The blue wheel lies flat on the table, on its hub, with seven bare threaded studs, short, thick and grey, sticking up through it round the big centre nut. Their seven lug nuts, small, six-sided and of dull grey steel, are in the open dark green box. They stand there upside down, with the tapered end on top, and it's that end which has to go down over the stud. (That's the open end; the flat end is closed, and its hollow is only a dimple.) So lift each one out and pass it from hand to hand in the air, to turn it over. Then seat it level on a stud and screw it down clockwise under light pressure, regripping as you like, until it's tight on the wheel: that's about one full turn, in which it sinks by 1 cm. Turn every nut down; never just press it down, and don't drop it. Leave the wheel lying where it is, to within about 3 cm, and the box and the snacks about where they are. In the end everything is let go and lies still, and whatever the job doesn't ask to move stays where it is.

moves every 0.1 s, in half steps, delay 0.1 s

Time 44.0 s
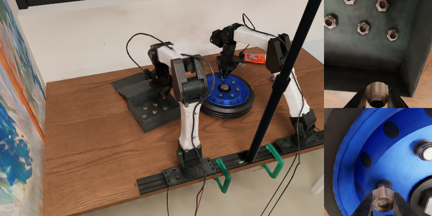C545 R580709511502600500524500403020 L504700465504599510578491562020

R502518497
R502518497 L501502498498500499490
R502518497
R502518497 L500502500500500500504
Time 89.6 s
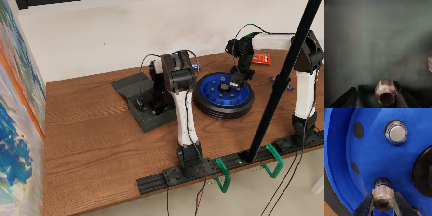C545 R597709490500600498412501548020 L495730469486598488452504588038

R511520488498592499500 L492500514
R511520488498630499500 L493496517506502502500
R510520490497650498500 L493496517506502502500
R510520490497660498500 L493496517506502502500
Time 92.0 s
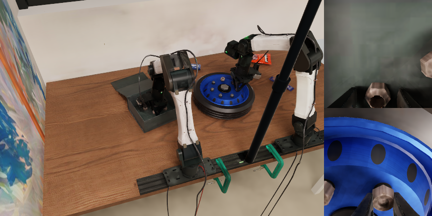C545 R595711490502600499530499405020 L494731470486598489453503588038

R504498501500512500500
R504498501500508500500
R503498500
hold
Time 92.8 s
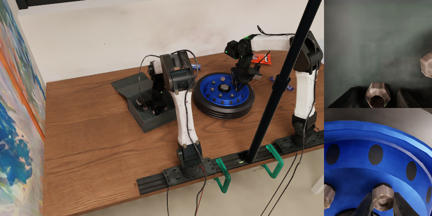C545 R595711490502600499523499403020 L494731470486598489453503588038

R503498500500498500518 L500498500500500500474
R502500501502450501511 L500498500500500500488
R500500503502402501500 L500500500500500500493
R500500503502362501500 L502486501500500500493
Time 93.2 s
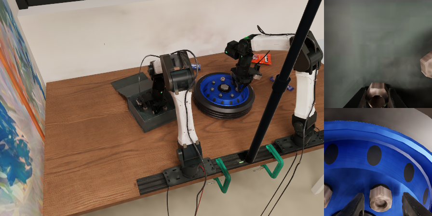C545 R595711490502600498532498405037 L494731470486598489453503588020

R500500503502342501500 L503474502500500500493
R500500503502334501500 L508432510508500503490
R500500503502328501500 L510392517517500504490
R500500503502326501500 L506362526532500510490
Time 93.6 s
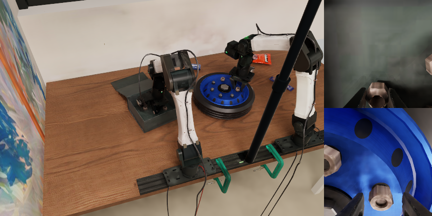C545 R595711489502600499587498450037 L494727469486598488453504588020

R499500502502324501500 L505354528542502513490
R499500502502324501500 L505380518535500510490
R499500502502322501500 L504412508524500507490
R498500503502370501500 L505460503510500502490
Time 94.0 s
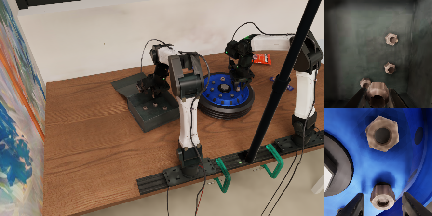C545 R595711488501600499595499530037 L494704472479597510454481587020

R498500503502418501500 L505486503
R499500502502456501500 L504496501
R499500502502476501500 L504496501
R499500502502486501500 L504496501
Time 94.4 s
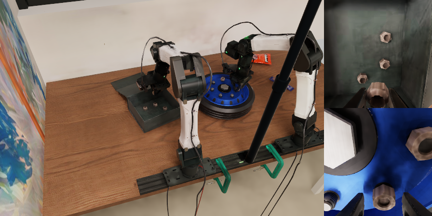C545 R595711488501600499575500566037 L494701473479597513454478586020

R499500502500492500500 L504496501
L505496503
L502496504
L501496506
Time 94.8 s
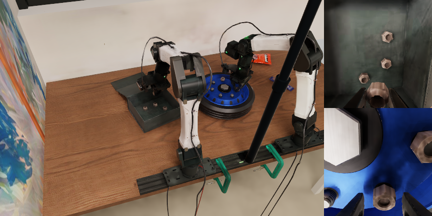C545 R595711488501600499571500570037 L495701472479597512454479587020

L499496504
L499496504
hold
hold
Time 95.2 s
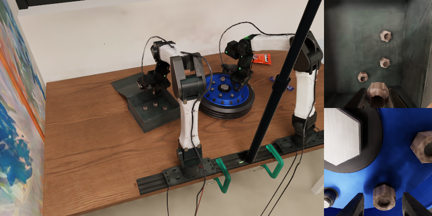C545 R595711488501600499571500570037 L495701473479597513454478586020

hold
hold
R499500502500502500476 L513486502525502493490
R500500500500502500476 L525468503549506486490
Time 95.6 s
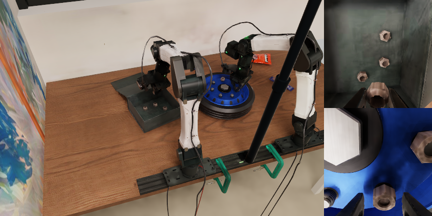C545 R595711488501600499571500570031 L495700473479597514454477586020

R500504500500544500489 L549442493583518480490
R500508497500588500494 L565426487602530476490
R502510494500622500494 L585432479604550477490
R502512494500638500494 L603448479600566482490
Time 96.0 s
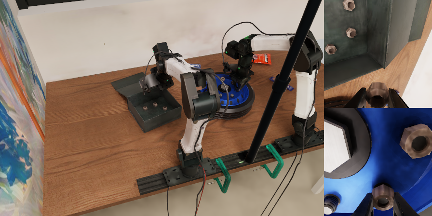C545 R595711488501600499585500552020 L500687475484576563458437566020

R503512492500646500504 L627472479589586491490
R505512493498652499500 L645486474582600498490
R505510493498656499500 L657496471572612509490
R503508495498658499500 L662502464563620518490
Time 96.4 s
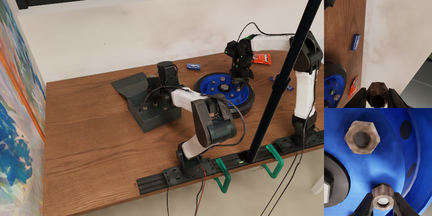C545 R595712489501600499599499488020 L515675475516525595478407528020

R502504497498660499500 L638518463545606519490
R502502497498660499500 L614530460531590519490
R502502497498618499500 L575532462514560512490
R502502497498574499500 L549532468503538507490
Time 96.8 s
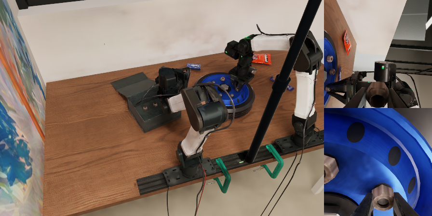C545 R594712490501600499566498425020 L532672474557501582496400504020

R504502498500540500500 L527526475500520503490
R503502500500522500500 L517524483500514503490
R504502498500516500500 L512526486499510502490
R503502495498512499500 L511528488496508502490
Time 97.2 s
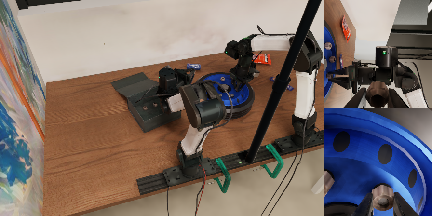C545 R594712490501600499549498413020 L535672472565500576498400502020

R503502495498508499500 L507520490
R502502497 L505510493
L502508497
R502502497 L501506498
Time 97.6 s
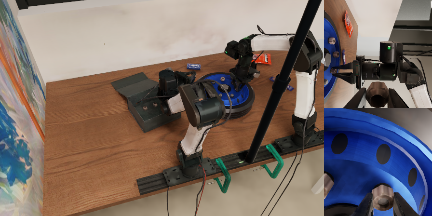C545 R594712490501600499545498411020 L537674470567501574499400502020

R502502497
R504502498
hold
hold
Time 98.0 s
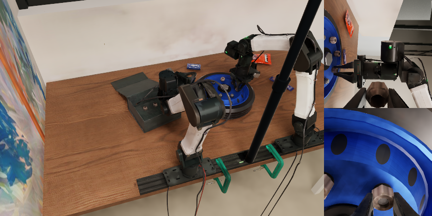C545 R594712490501600499545498410020 L537675470567501574499400502020

hold
R501496498502498501533 L512500496501502498490
R501492498503498502533 L526500491501506498490
R499466502515492518518 L546498483501514498490
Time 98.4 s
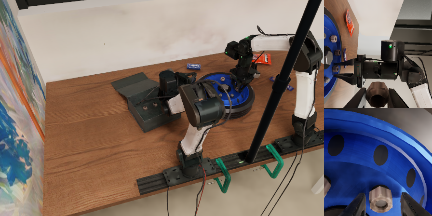C545 R595712489502600498544497410043 L538676470568502573499400503020

R497440505525484534500 L559492478503518500490
R489416502544462560500 L570486476504522501490
R483412496558440575500 L574482474506524499490
R475422473569418573500 L575484477504526498490
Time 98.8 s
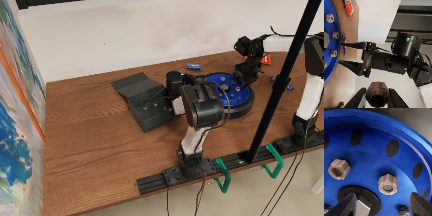C545 R595704491480596516546524415052 L549677466577502564499400504020

R467432457576406563500 L574486481503526500490
R454444443582398550500 L564486486503522500490
R450448438589396543500 L552486492503518500490
R448452434598398534500 L534486500503512500490
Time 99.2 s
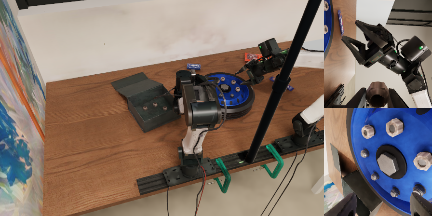C545 R591693488437568538553573458052 L561677462586502551499400505020

R450454431604400529500 L524484504504508498490
R453456428609402525500 L510480510
R454458426613404523500 L504476512
R457460426617408521500 L499476512
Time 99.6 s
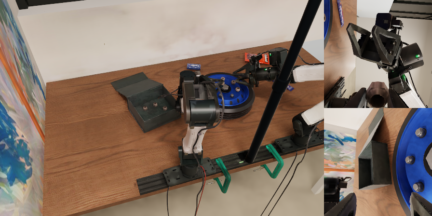C545 R584685480411532531541587527052 L565678461588502547499400506020

R460470425617412521500 L499474512506498499490
R463476428619416522500 L499474512506498499490
R466480427619420525500 L499474512507498500490
R471484436606430523500 L499478512506498499490
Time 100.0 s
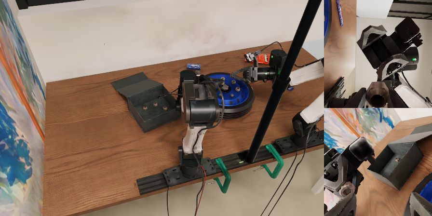C545 R578678472400507504507554584052 L566677461588502547499400505020

R476484444594440522500 L500486507
R480480459576454521500 L499492504
R483480471559464520500 L499494502
R488488482536476511500 L499494502
